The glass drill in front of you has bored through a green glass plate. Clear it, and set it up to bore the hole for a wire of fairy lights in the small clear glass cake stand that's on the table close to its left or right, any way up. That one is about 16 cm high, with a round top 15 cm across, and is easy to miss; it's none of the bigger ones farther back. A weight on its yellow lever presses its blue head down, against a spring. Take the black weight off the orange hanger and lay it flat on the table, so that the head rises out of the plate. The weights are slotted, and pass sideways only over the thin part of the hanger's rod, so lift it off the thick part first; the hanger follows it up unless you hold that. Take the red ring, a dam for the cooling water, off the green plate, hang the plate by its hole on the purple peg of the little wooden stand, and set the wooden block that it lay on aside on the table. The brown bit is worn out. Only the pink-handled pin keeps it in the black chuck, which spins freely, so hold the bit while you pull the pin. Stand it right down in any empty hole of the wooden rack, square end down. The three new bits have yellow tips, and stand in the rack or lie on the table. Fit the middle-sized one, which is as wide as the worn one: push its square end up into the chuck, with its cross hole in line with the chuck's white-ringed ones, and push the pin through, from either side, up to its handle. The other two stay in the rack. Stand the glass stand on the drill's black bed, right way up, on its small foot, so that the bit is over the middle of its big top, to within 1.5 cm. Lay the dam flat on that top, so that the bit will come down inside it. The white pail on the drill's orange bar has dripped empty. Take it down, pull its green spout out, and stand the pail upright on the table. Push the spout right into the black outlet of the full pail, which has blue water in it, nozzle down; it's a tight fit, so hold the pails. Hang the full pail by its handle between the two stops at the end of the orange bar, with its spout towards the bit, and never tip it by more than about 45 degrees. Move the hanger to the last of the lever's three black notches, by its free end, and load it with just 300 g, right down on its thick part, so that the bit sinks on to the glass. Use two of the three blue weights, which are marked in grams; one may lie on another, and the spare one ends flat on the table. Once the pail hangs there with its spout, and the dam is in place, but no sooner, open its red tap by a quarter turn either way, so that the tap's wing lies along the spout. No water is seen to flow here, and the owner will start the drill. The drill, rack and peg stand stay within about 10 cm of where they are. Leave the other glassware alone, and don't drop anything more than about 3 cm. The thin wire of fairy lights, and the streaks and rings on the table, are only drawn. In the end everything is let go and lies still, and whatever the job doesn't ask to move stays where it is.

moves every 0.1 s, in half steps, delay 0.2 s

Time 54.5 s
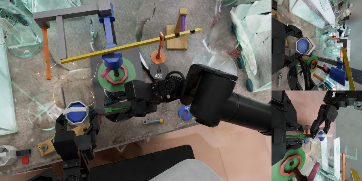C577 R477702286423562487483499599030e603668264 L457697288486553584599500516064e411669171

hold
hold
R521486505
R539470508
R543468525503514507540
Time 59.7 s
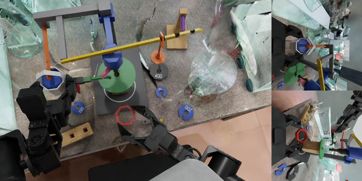C577 R488722285424530558561499579066e609679202 L443681309487553584599500515064e400662192

R458556471 L504532501
R474548484 L502530498
R490538496 L500516498
R496530499 L502508498
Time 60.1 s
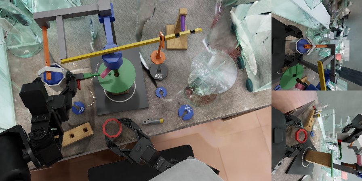C577 R478735277424530558560500580066e599683201 L442685312487553584599501515064e402664193

R498516500 L500506498
R498506498 L500504498
R496498499 L500504498
L498504498
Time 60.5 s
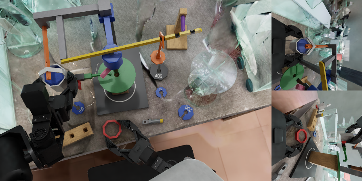C577 R478740277424530558561500580066e597685202 L443686312487553584599500515064e402664193

L498504498
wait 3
R500498500500500500517 L500502498498500500521
R500498500500500500517 L500502500498500500521
R500500500500500500515 L500502500500500500519
R502500500500500500507 L502498500500500500509
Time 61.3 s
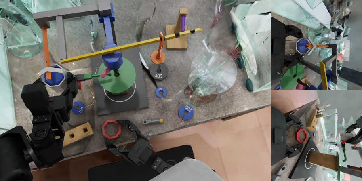C577 R477740277424530558560500580070e597685202 L442686312487553584599500515070e402664193

hold
L504498501
hold
hold
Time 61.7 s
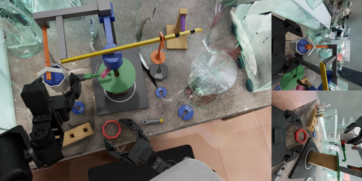C577 R477740277424530558560500580081e597685202 L442687312487554583599501515084e402664193

R514484488 L503486482
R530466478 L506474464
R538454488514498490500 L506468452
R538448502528498480500 L506466448
R532440525547498469500 L504474460
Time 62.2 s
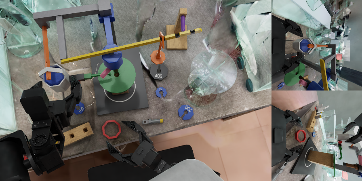C577 R480737275424530558560500580081e600683200 L443684308487554583599500515084e401663191

R528438537559498459500 L500482476
R525436545564498456500 L498492488
R523432544564498458500 L499496496
R525434545564496458460e512498516
